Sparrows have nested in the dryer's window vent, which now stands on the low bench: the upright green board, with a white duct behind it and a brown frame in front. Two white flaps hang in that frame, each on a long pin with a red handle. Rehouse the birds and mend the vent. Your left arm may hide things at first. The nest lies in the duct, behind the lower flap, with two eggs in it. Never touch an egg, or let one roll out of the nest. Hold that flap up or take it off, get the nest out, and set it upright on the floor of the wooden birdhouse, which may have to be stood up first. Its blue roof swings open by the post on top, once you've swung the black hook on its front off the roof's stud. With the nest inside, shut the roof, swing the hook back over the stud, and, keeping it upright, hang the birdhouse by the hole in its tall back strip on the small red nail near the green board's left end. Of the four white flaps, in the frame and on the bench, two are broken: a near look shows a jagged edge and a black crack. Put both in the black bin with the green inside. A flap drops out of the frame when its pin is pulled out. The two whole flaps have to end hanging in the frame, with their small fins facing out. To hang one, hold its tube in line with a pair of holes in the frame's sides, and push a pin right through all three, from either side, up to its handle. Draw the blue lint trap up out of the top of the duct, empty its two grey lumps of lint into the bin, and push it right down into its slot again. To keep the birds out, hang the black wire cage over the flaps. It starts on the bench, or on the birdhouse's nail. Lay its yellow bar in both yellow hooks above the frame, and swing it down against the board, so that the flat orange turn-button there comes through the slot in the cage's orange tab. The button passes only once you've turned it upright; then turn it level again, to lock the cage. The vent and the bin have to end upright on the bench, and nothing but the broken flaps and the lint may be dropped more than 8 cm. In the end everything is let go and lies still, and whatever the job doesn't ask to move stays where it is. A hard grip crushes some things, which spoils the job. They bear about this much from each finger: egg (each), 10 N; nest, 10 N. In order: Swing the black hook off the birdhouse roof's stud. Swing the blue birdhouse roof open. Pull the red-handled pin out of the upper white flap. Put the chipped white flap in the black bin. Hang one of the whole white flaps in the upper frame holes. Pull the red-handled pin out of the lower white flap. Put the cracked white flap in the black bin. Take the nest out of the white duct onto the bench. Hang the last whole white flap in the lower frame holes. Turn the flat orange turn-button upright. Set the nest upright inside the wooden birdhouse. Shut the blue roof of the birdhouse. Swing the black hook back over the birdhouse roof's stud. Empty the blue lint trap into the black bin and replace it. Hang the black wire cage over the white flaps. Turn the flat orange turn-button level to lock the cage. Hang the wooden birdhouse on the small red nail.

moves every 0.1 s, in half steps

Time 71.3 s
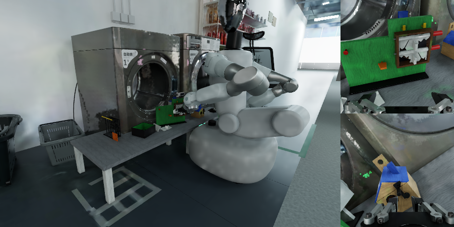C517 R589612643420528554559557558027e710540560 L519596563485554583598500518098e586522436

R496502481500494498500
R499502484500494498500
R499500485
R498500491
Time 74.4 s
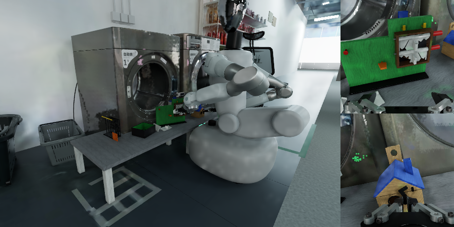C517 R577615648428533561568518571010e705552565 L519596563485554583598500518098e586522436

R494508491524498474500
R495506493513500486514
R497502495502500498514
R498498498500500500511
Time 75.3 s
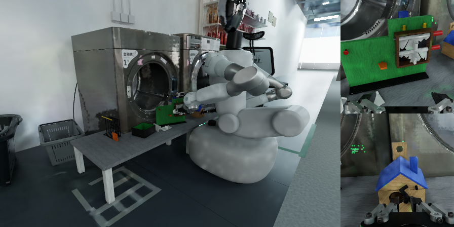C517 R576616646431534564569503572023e704553564 L519596563485554583598500518098e586522436

hold
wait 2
R511494488
R521488478
R528488473
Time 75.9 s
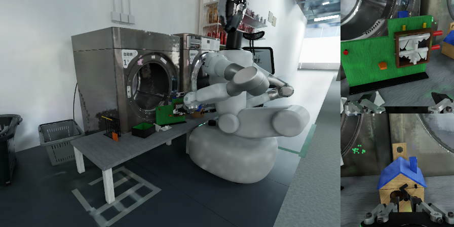C517 R579615644431534564569503572023e706549564 L519596563485554583598500518098e586522436

R527484477e525462507
R518468500501500496509e525468517
R504450519501498496509
R495442536503500496506
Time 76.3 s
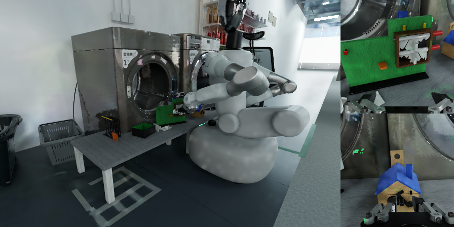C517 R582608644432536564569502572030e710544566 L519596563485554583598500518098e586522436

R492450539501500494500
R490466531
R489476522
R493492513
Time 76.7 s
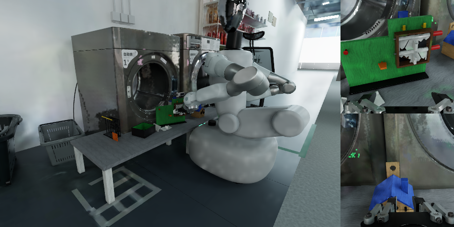C517 R581603650433537564569500572031e711545568 L519596563485554583598500518098e586522436

R494492511
R494492511
R493492513500500498500
R494494507
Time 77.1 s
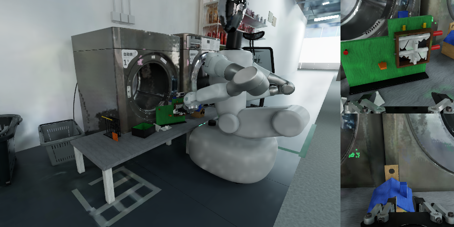C517 R580602652433538564569500572031e710546569 L519596563485554583598500518098e586522436

R497496504
hold
hold
R479500520
R459500540502500498500
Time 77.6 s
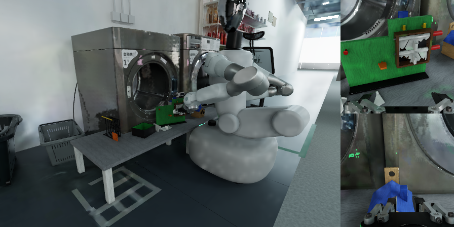C517 R578601653433538564569499572031e709549570 L519596563485554583598500518098e586522436

R459504539
R470516528
R482516519
R487512512
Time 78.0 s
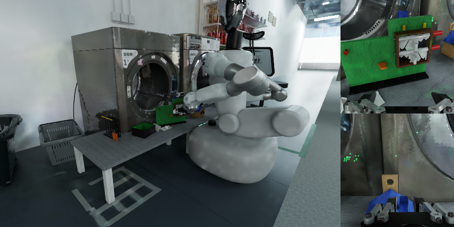C517 R570602661433537565569498572031e703560575 L519596563485554583598500518098e586522436

R493508503498500500479
R498506500498500500479
R500502498500500500485
R500502500500500500494
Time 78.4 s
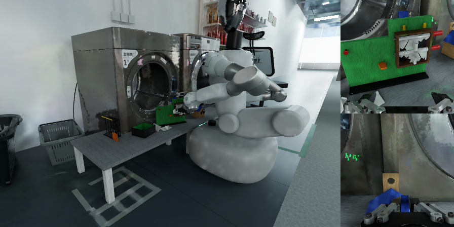C517 R570603661434538565569498572016e703561575 L519596563485554583598500518098e586522436

R500502500500500500494
R500502500500500500494
R497492504510492490490
R494484507520482482490
R496480507525478479490
R496480507527478479490
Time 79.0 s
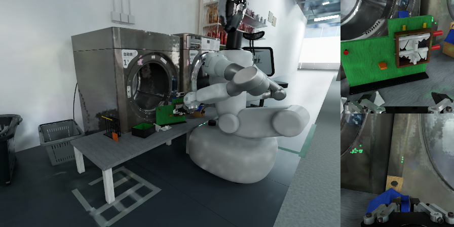C517 R569600662431537562559480578016e706558583 L519596563485554583598500518098e586522436

R497480505526478481490
R497482504526478481490
R498484502528478483490
R498484500530478484490
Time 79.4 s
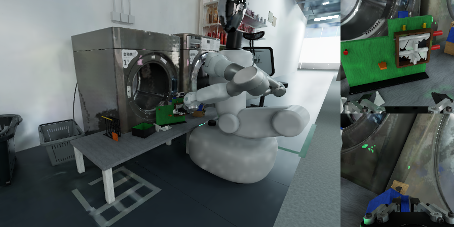C517 R569597663426534558543458580016e711552594 L519596563485554583598500518098e586522436

R500486498530478484490
R501486496530478486490
R501488496529478488490
R501490494531478488490
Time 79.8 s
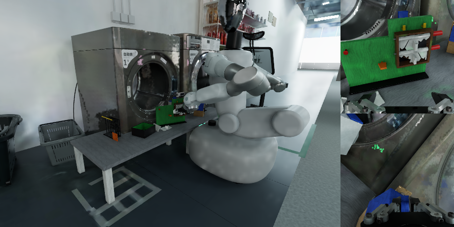C517 R569594662420530553526438574016e714545603 L519596563485554583598500518098e586522436

R503492495531480490490
R505492495530480492490
R509494494532478492490
R511494494532478492490
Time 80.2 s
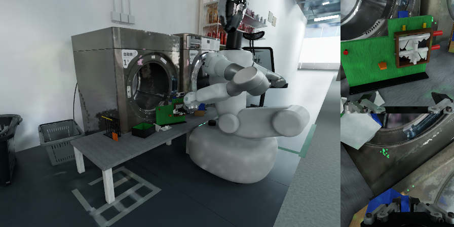C517 R570593660414523546511421560016e717538610 L519596563485554583598500518098e586522436

R512498492532480492490
R510498492534482495490e503478517
R509500488535486497490e502494502
R508502483535490497490
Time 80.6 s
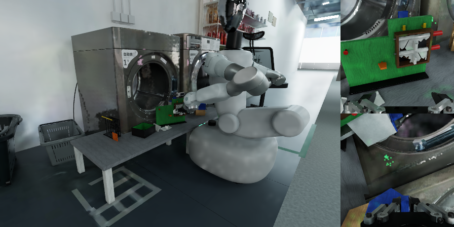C517 R572592657410515540502408539016e717534613 L519596563485554583598500518098e586522436

R505506477533496497490
R501506476535500499490
R498508471535502499490
R498512471535502499490
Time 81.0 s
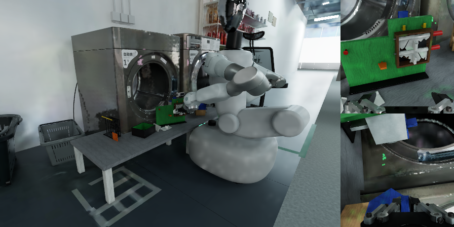C517 R572593652409506542499401512016e716539609 L519596563485554583598500518098e586522436

R499512473533500501490
R500512480527500499490
R501510486521502498490
R500504492512502500490
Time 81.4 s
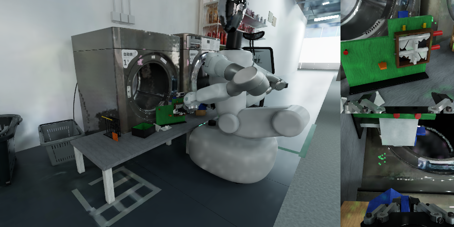C517 R572595649410499543498400494016e715544606 L519596563485554583598500518098e586522436

R500504492512500500490
R498504491516500499490
R498506489518500500490
R499506487518500502490
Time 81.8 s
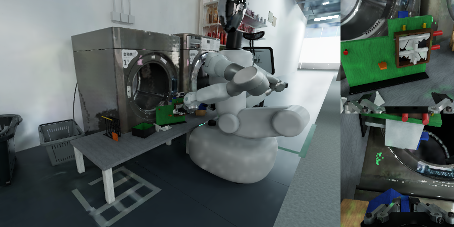C517 R572597647409494542498402481016e714546604 L519596563485554583598500518098e586522436

R499504494510500500490
R500500498502500500521
R500498500502500500521
R500498500502500500518
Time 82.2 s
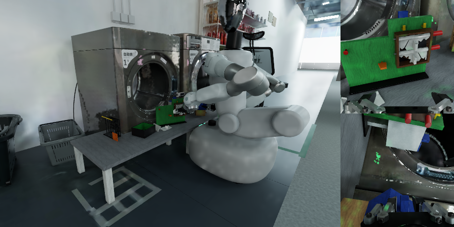C517 R572597646409493542498402479033e713548603 L519596563485554583598500518098e586522436

R500498500500500500506
hold
hold
hold
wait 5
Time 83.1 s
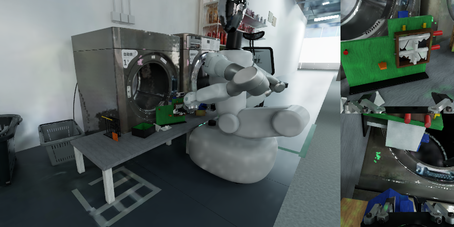C517 R572597646409493542498402479036e713548603 L519596563485554583598500518098e586522436

R512502490 L508500530514492503460
R525504479 L514500560525484507460
R518504481 L511498547520488504460
R516504481 L504494548522488504460
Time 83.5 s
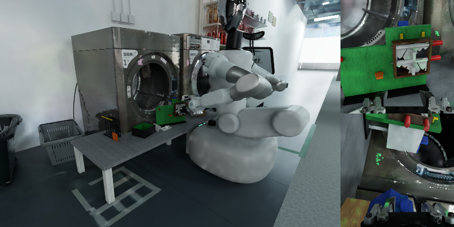C517 R575597643409493542498402479036e715545602 L522596571477543587597501525054e592528440

R524504474 L507496563527484510471
R519506479 L506500548520486504482
R498500479498496500492 L504496550522486504493
R485494474496494501492 L507496563527484510500e515560536
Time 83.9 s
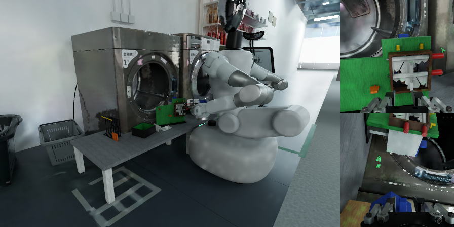C517 R577598638409493541498402480032e716543601 L524595582466527590594502535031e598538446

R488494479496496501494 L506502548520488504500e496546520
R478490479496494499500 L507500553520490504500
R466488475494490499500 L511496566527486510500
R473486480498492502500 L508500551520488504500e490554529
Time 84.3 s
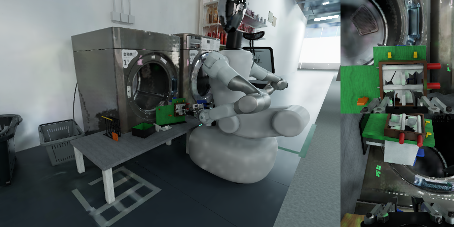C517 R573596635407495537498401483029e715543602 L527596591459513590591501541030e601547453

R464486474496490501500 L495500523508492500500e460526496
R448484465490486500500 L500496508
R463480474494490501500 L502498502
R465482472494492501500e494514501 Le468502485
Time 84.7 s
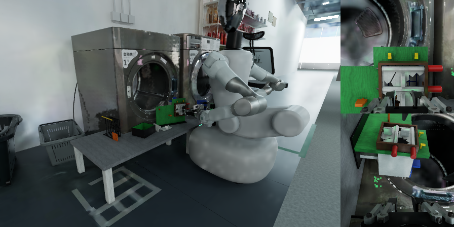C517 R565594629405498530499401488029e714546605 L526596594455510589589499545030e596550452

R452482464492488500500e487522501 Le464502484
R446474464491488502500 L505498505
R468484479496492501500
R473486480496494501500
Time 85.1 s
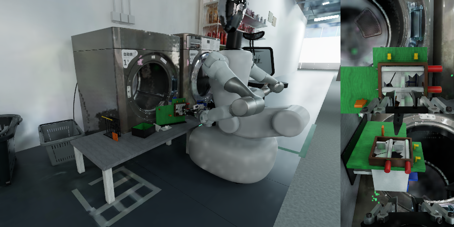C517 R557591623403499523499400493029e712549606 L527596594456509589590499544030e593550451

R472490480494492499500 Le476500489
R472486480496492501500 Le474500488
R479488485496494501500
R482492486
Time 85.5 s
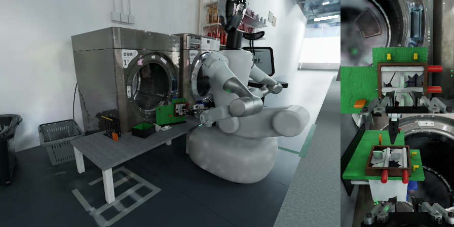C517 R552589620402500519499400496029e710552607 L527596594456509589590499544030e590550450

R484492489498498502500
R486494489498498502500
R486494491498496502500
R486492491
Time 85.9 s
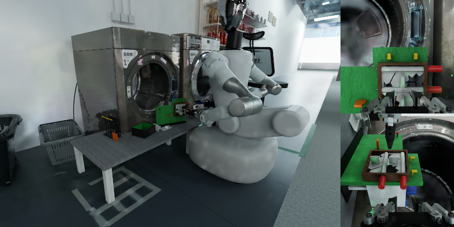C517 R550588618401500517499400497029e709554607 L527596594456509589590499545030e590550449

R487494493498498500500
R493496494 Le489500496
R496496497 Le489500496
hold
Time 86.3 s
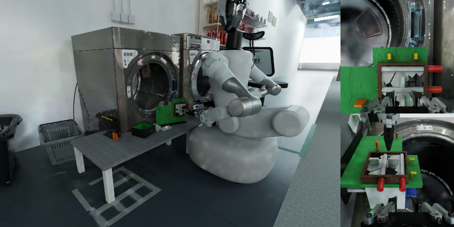C517 R549588617401501516499400498029e708555607 L527596594456509589589499545030e588551449

hold
hold
R479500494 L490494516
R462500488498500502500 L481490531500502500500
R462502488 L478482536
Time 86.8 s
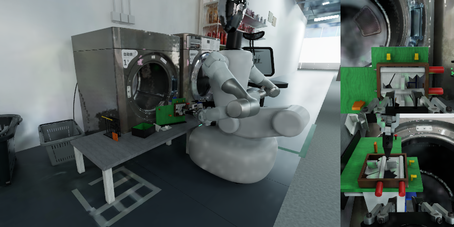C517 R544588616401500516500400498029e706559606 L525595598456511589590499544030e587553451

R475504491 L484484527
R480504496 L487490522
R480504498 L490496520
R482502500 L490498518
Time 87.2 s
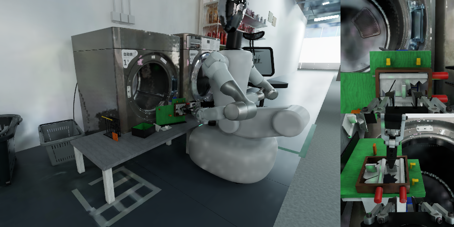C517 R540588615401500516500400499029e703563605 L523594602457510590590499544030e586557453

R484502501 L493498515e484516507
R485502501 L493500513e482514507
R486502499 L493500513
R485502501 L491502514
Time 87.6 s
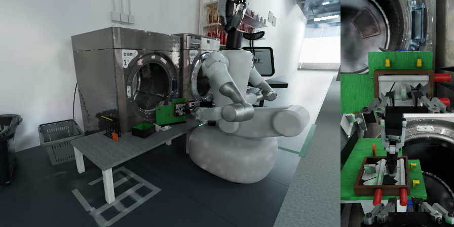C517 R537588616401500516500400499029e700566604 L521594605457510590590499544030e584560455

R488502500 L494500511
R494502501500500502479 L497500505500500502476
R498502500500500500479 L500502502500500500476
R500502500500500500486 L500502500500500500484
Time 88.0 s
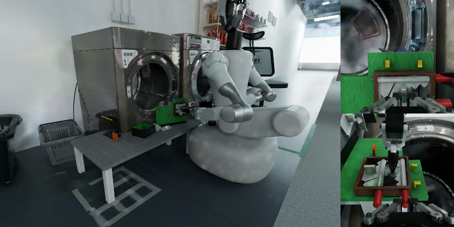C517 R535589616401500516500400499014e699567604 L521594606457509590590500543009e583561455

R500498500500500500494
R500498500500500500494
R500498500500500500495
hold
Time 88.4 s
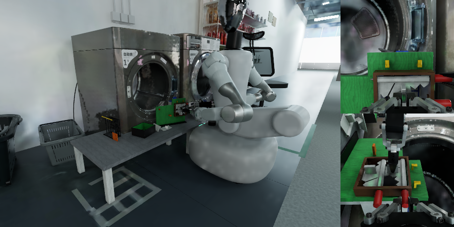C517 R535589616401500516500400499014e699567604 L521594606457509590590500543008e583561455

hold
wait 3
R520500510
R541500521
R550500525
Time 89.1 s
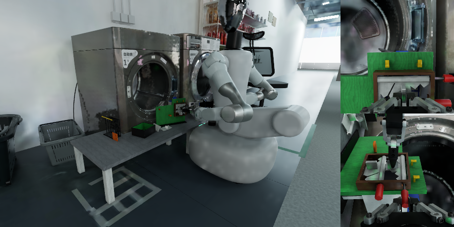C517 R541589618401500516500400500014e703562606 L521594606457509590590500544008e583561455

R552500525500498500490
R552502525
R550502525
R544502523
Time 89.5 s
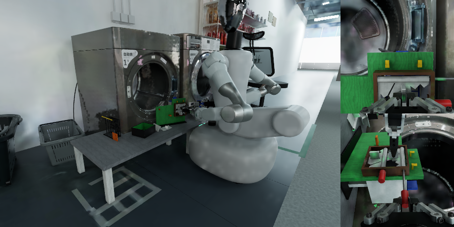C517 R550589622401500516500400501014e709553609 L521594606457509590590500544008e583561455

R539502520
R531502517
R518502510
R514502509
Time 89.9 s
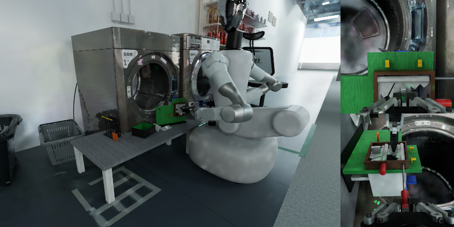C517 R556589625401500515500400500014e712547612 L521594606457509590590500544008e583561455

R516502510
R516502510
R516502510
R514502509
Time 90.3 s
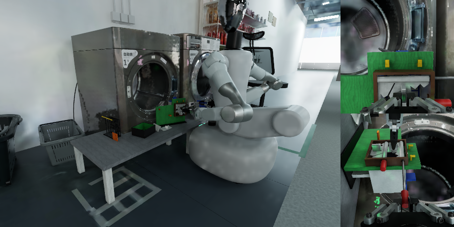C517 R559589627401500516500400500014e713544613 L521594606457509590590500544008e583561455

R514504509500498500490
R515504507
R509504506
R504506503
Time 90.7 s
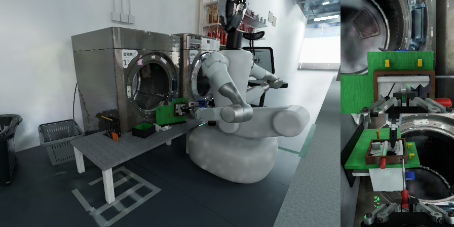C517 R561589628401499515501400500014e714541615 L521594606457509590590500544008e583561455

R502506500
R502506500
R502504502
R502504502
R502504500
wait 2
